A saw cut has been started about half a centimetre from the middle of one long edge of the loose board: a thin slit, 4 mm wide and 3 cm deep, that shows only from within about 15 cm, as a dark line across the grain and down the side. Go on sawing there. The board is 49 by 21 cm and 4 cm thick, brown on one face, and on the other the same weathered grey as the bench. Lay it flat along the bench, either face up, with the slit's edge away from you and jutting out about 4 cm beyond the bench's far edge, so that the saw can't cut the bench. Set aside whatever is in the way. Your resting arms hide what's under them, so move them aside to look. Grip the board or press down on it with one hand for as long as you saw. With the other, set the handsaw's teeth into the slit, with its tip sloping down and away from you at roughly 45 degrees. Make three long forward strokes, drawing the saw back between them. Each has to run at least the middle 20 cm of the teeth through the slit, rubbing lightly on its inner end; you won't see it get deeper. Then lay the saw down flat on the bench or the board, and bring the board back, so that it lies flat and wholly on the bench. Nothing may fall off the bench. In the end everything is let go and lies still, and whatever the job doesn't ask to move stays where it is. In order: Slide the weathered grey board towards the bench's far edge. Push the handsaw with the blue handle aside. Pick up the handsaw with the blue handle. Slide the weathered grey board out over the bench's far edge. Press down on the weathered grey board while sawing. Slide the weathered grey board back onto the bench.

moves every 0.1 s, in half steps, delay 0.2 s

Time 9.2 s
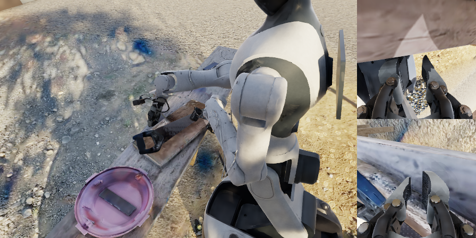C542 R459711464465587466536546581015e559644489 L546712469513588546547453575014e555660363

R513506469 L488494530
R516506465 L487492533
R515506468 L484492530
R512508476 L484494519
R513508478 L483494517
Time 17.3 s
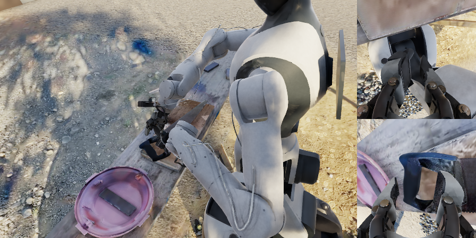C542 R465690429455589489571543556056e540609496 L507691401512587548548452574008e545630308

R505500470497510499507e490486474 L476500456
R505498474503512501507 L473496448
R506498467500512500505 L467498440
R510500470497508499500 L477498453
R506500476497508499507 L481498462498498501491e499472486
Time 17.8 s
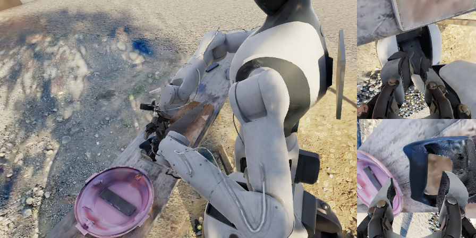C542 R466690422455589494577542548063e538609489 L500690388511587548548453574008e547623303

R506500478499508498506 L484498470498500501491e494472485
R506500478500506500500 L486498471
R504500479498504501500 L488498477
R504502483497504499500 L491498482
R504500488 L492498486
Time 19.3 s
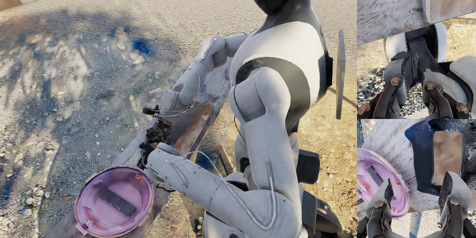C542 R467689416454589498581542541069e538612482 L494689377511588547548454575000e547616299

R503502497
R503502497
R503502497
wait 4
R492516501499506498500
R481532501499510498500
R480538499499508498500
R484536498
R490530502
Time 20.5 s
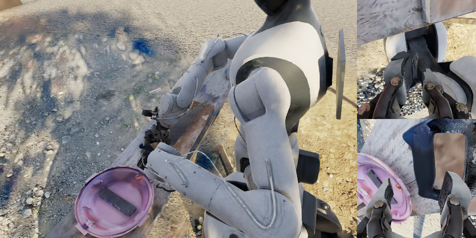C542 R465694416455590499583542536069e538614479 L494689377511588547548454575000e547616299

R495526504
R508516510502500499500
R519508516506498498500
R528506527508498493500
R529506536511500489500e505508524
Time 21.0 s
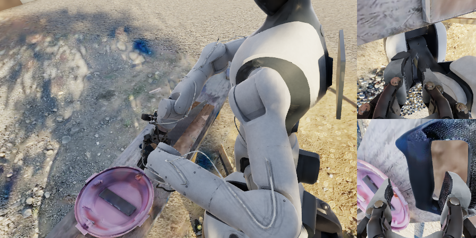C542 R465699417456590500584541536069e539616478 L494689377511588547548454575000e547616299

R530506544513500488500e505506524
R536510542510500487500
R543510548514500486505
R544508556517500484505
R545508558517498484506
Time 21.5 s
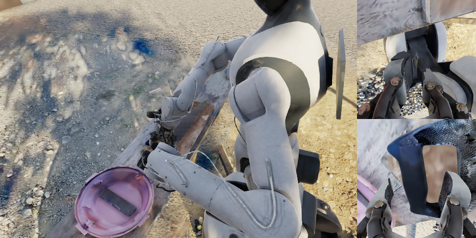C542 R474700426466594509587528540070e539617483 L494689377511588547548454575000e547616299

R543508558517496484500
R545508558517496484500e493466520
R541508555516498487500e491458514
R521502541512498493500
R516502535509498496500
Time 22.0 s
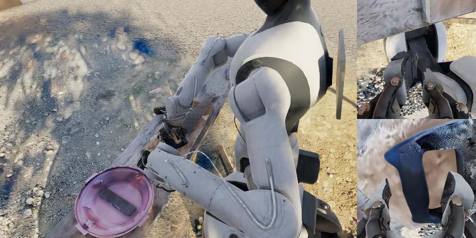C542 R487703438479596521589510544075e539613488 L494689377511588547548454575000e547616299

R520502533509498496500
R522504532509498494500e493468505
R513502521506500498500e490464497
R506498519506498500500
R509498516
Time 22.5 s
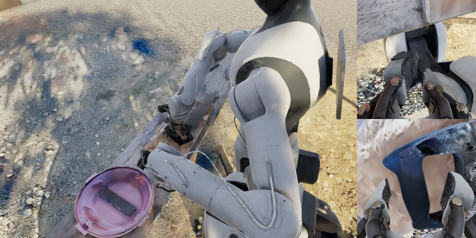C542 R491704445483595526589504545076e538608490 L494689377511588547548454575000e547616299

R511500517506498498500
R509502518e497482499
R509502516504500499500e495480498
R509500516506498498500
R508500514
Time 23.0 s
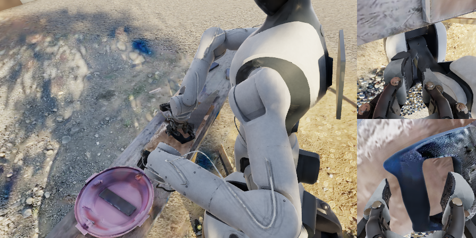C542 R494704447484595528589502545076e538605490 L494689377511588547548454575000e547616299

R504500509
R501500508
R500500506
R500500506
R498500505
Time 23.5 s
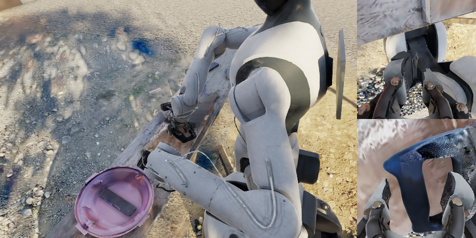C542 R495704449484594530589500546076e537603490 L494689377511588547548454575000e547616299

R498500505
R500500504
R500500504
R500500504
R500500504
R500500504
R500500504
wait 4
R502502488500496500492
R506504476500494500492
R508504467500492500483
R508504467500492500487
R504506479500496500492
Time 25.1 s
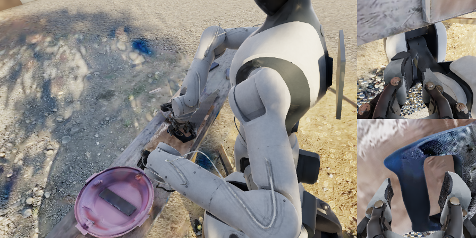C542 R496704446484594530587500549065e537604489 L494689377511588547548454575000e547616299

R501506491
R499508498
R499508496
R500506496498500501460
R500502496498498501460
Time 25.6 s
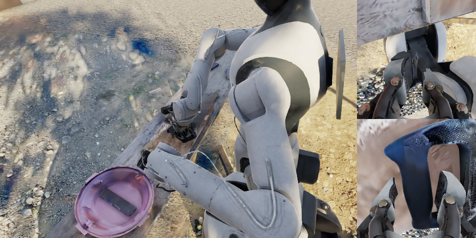C542 R496705445483594530587499550057e537605487 L494689377511588547548454575000e547616299

R500500496498500501460
R502500495499500498460
R502500495499500498460
R502502495497500499460
R500490496
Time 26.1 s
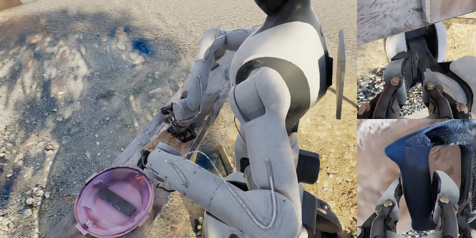C542 R496706445483594530586500551041e537604487 L494689377511588547548454575000e547616299

R500480496
R497460499
R491444506e496450506
R487432510e497436508
R484428513
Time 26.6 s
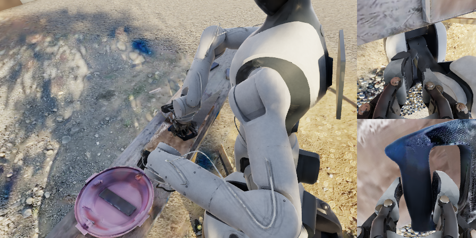C542 R497700445485595528586499551041e537601489 L494689377511588547548454575000e547616299

R488454507
R492480501
R499496496
R499496496
R497496497
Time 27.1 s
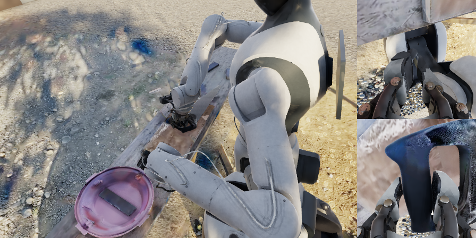C542 R495691447484594529586499551041e537592490 L494689377511588547548454575000e547616299

R497496497
R497496497
R497496497
R497496497
R497496497
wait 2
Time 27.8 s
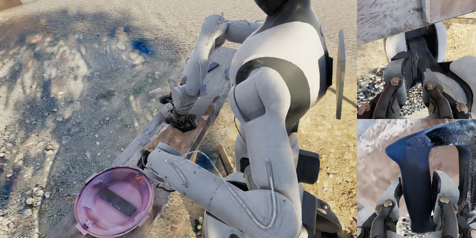C542 R495691446483594529586500551041e537591491 L494689377511588547548454575000e546616299

hold
R499480507500496506490 L514506525
R497462514499494513490 L529510551
R494458517499494513490 L533510556
R495456519499492513490e513450527 L532510558
R496450521498492516490e516444528 L533510562
R493446526499490518490 L537510567
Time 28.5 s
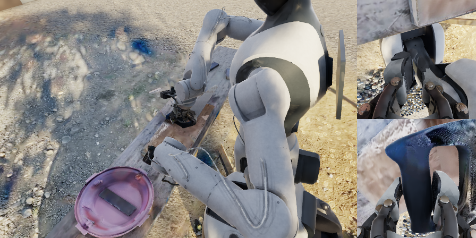C542 R494683448474593527583508555041e539586496 L500691386511588546547454576000e544618301

R496464521498494512490 L525506546
R498464516498496512490 L526506548
R496456517497492514490 L529510557
R494446522498490516490 L541510570
R496464517498496512490e520468522 L526506550
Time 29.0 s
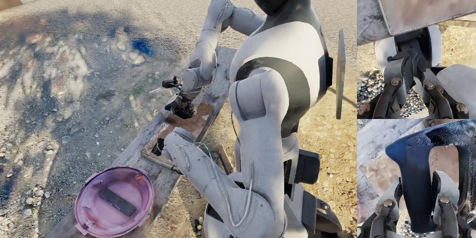C542 R493672453461589523577518561041e543577503 L507694399511588546547455576000e540624304

R497464514498496512490e522470522 L526504550
R497456519499492513490 L529508557
R494446524498490516490 L541510570
R498462516496494512490 L526506550
R498464516496496512490 L526506548
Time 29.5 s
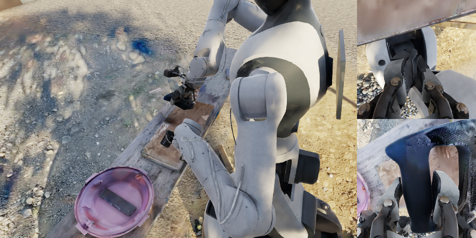C542 R492661457449584519570528565041e549570510 L515697413510588546548455575000e538634312

R498456516497492514490 L529510555
R494446522498492516490 L540510568504500499500
R496462517498494512490 L527506547
R495462515498494512490 L526508548
R496454517497492514490 L529510557
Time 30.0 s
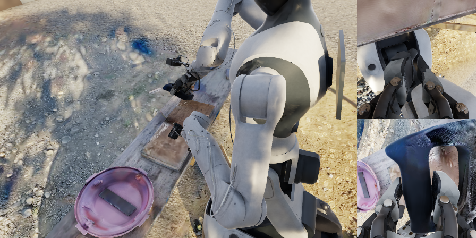C542 R491652461439578514563537568041e557566518 L522699425511587548547453575000e538643321

R494444522497492519490 L540510568
R498462516498496512490 L527506547e519532546
R498464516498494512490 L524516544e527530545
R496454517497492514490 L527530552
R495444526496492517490e558486533 L536536559
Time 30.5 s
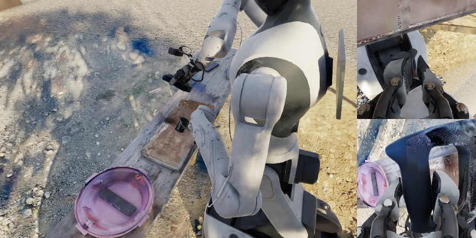C542 R490642464430571508554544572041e566564525 L528702437510587547548454575000e540650332

R498464516498494512490 L523522540
R496460521495494515490 L513528533
R496448523488488520490 L508542536e529516540
R496442532483488522490 L499532530e524516538
R498452533482490520490 L487512520
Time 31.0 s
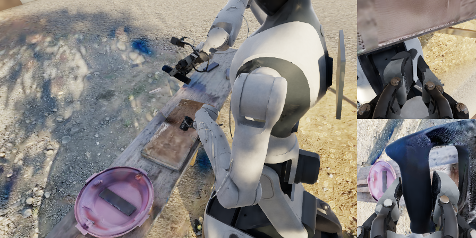C542 R489630468421561498540554574041e579564532 L533710448510587548548454574000e543655341

R499464529479490517490 L463502521
R500470526479488517490 L455500527
R499478524476490516490 L432496536
R501482523475490512490 L419494541
R500490522474490510490 L416494542
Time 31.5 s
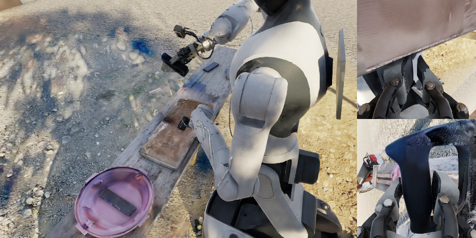C542 R489620473414546479522571567041e598571541 L528713453513587547547453574000e542657349

R498492522474492510490 L418494543
R501498519474490510490 L420494543
R502502516474490510490 L420494543
R501504519475490508490 L431492536
R502504516474488506490 L441492530
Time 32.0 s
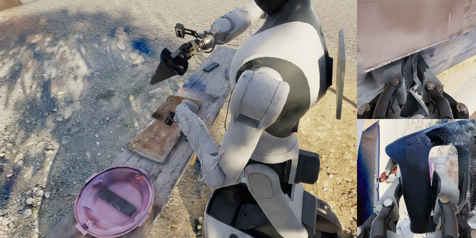C542 R489618476413530461508586550041e609580543 L511713462513587547548453574000e533658359

R500502515473490509490 L464480519
R500504515473490509490 L482466509
R503508512479490506490 L485444506
R503506512481492506490 L483428505500502504500
R501504508483492505490 L483424505
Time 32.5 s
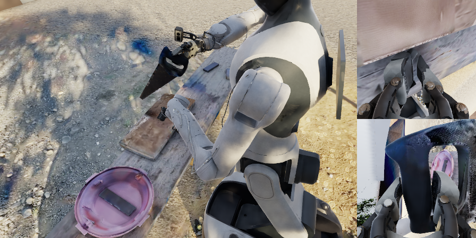C542 R490618479416515447497595531041e612585544 L504707466512587547547453575000e527656365

R501504508481492506490 L461450509500512511500
R501502508481490506490 L435474511499520518500e426466510
R502504506484492504490 L434488507496518517500e426462508
R501504504493496503490 L429492507495518519500
L428496509495522519500
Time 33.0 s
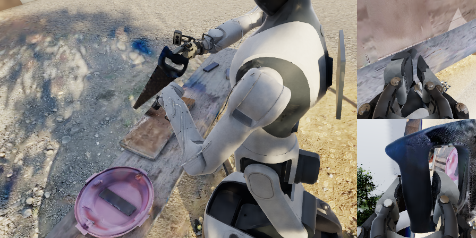C542 R490618482420502440491598515041e611587544 L494696468509589545559459570000e516651367

R503498497 L434496507495518515500
R503498497 L434494507495518515500
R503498497 L431494510496522517500e449456518
R503498497 L435494511496518517500e451456517
R503498497 L429496505495518519500
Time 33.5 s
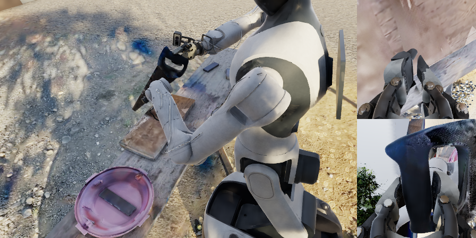C542 R490618482420501440491599514041e610588544 L478695470505591541576470557000e505643372

R503498497 L429496507494522517500
L435494509496518517500
L434492511498518516500
L437496510496520517500
L439494509495516515500
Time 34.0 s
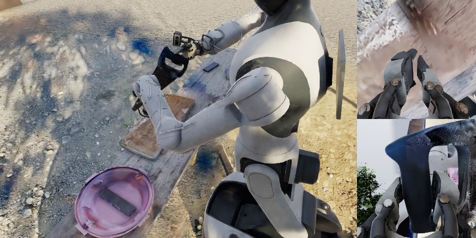C542 R490618482420501439490599514041e610588544 L461694471498593538589485543000e497634377

L464496508497510510500
L470498506499508507500
L472500505499510507500
L472496505499508507500
L479496506499506507500
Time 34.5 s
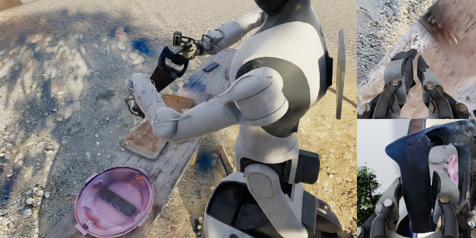C542 R490618482421501439490599514041e610588544 L450694473494593536594494533000e494629382

L483498505498504505500
L487498505500504504500e493484509
L487498505500504504500
L486498501
L487498501499504503500
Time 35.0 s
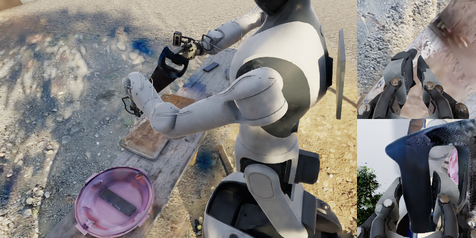C542 R490618482421501439490599514041e610588544 L446693474491593536596498529000e492626384

L489498504
L493500503499502503500
L496498501
hold
hold
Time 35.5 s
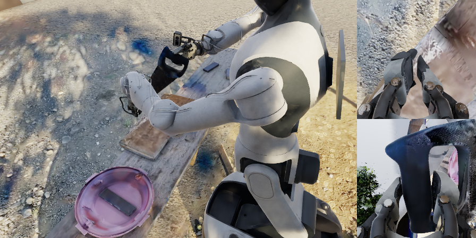C542 R490618482421501439490599514041e609588544 L444693473491593535596499528000e492625386

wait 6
R494502481
R489504461
R490506448
R490502454501500502490
R492502464
R495500476
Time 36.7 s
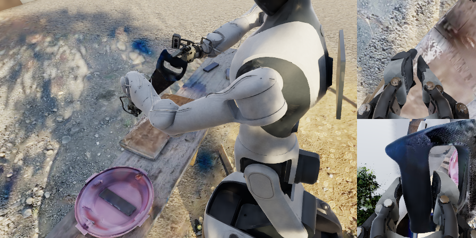C542 R488619474420501440490599514041e605587544 L444693474490593535596500528000e492625386

R496500480
R495498483
R495500483
R495500483
R495500483
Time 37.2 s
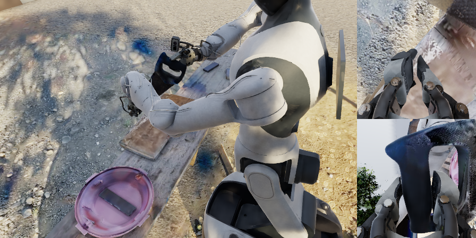C542 R487620470420501440490599514041e601587544 L444693474490593535596500528000e492625386

R495498483
R497498486
R497498493
hold
hold
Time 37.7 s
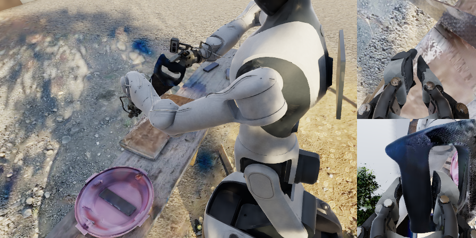C542 R487620467420500440490599514041e598587544 L444693474490593535596500528000e492625386

hold
hold
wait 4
R501502497 L504504488510490504500
R501502497500502500490 L510504477520478512500
R502502495 L514514460522474513500
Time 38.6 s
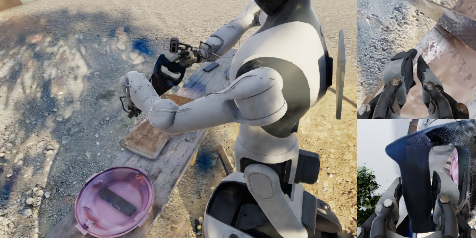C542 R486620467420500440490598514041e598587544 L444692474487592538595501530000e493627382

R503504492 L519512462523474510500
R503504492498502501490 L517510463523474510500
R503504492 L517512463522474513500
R504504490 L517512463522474513500
R503506490 L519512462523474510500
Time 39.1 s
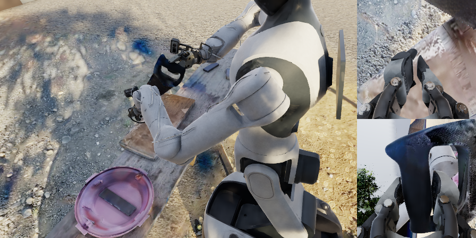C542 R486620466419500442489598514041e597587544 L447693466465579550584503554000e498637363

R503506492498502501490 L514524466521478509500
R503504492 L512534471514482507500
R504504494 L509530479508488503500
R504504494 L505524491
R502504495 L500522496
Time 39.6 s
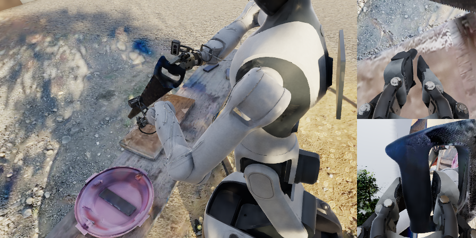C542 R487621464418499443489598514041e596588544 L450698459450568554574500568000e507644352

R502504495 L499524496
R502504495498502501490 L501518497
R502504495 L501514497
R506504493 L502512499
R505502496 L501514497
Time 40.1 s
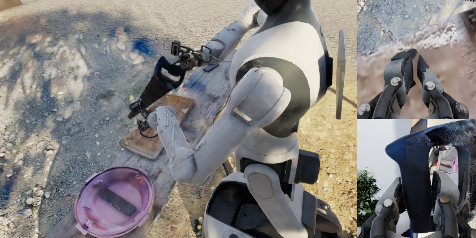C542 R486622464417498444489598513041e596588544 L450702459450567554573500568000e509646352

L502514499
L503516497
L504520494
L503522492
L505522491
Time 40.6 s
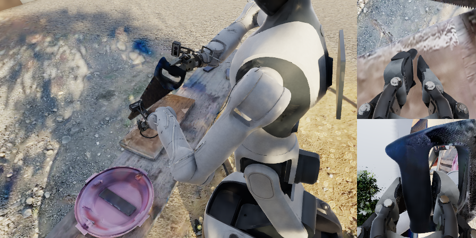C542 R487622463417498444489599513041e595589544 L449702460449566555573500568000e509646353

L506522489
L506522489
L506522489
L506522489496500495500
L508522488496500495500
L508522488e511508500
L508522488e511508500
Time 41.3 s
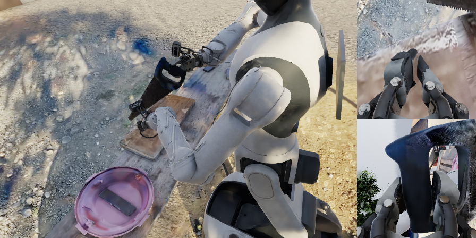C542 R487622463417498444489599513041e595589544 L449702460449566556573499568000e510646353

L508522488
L508522488
L508522488
R506506498498500501490 L508524488
R512514497496502500490 L508528488
R516516496 L508528488
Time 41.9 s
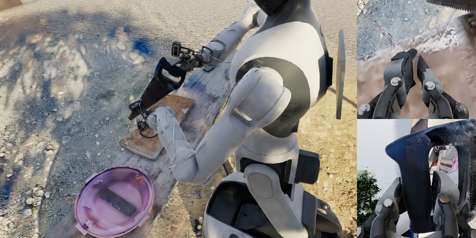C542 R487622463417497444488598513041e596589544 L449702460449566556573499568000e510647354

R515510494 L508528488494500496500
R513500495 L509528486494500496500
R516498496 L509528486494500496500
R518494497 L509528486494500496500
R518490497 L509528486494500496500
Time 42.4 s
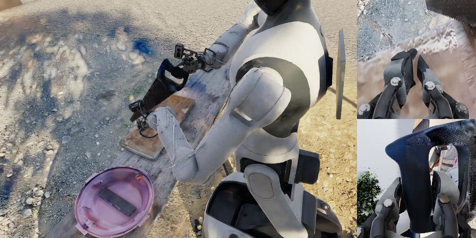C542 R491623462417496445488599511041e598590544 L448702461449565556573499568000e511647354

R518488497 L509528486494500496500
R517488495 L509528486494500496500
R517488495 L509528486494500496500
R518488497 L509528486496500495500
R518486497 L509528486496500495500
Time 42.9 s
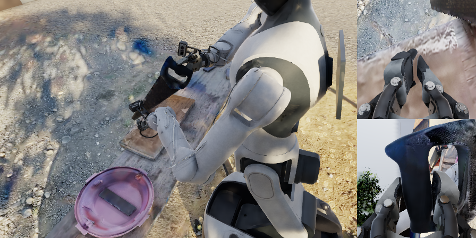C542 R495619462417497445489599511041e603589544 L448702461449565556573500568000e511647354

R518486497 L509528486494498496500
R516484498 L511528485494498496500
R516486498 L511528485494500496500
R514486492 L511528485494500496500
R514484486 L511528485494500496500
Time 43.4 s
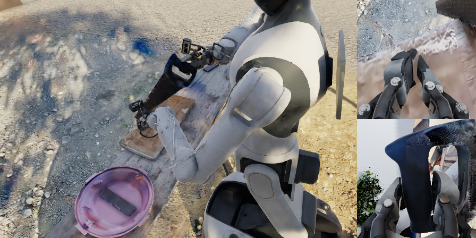C542 R499616461417497444489599511041e607589545 L448702461448565556573500568000e511647354

R513486484 L511528485496500495500
R511488485 L511528485496500495500
R506492489 L511528485493500494500
R508496493 L511528485493500494500
R511500496 L511528485493500494500
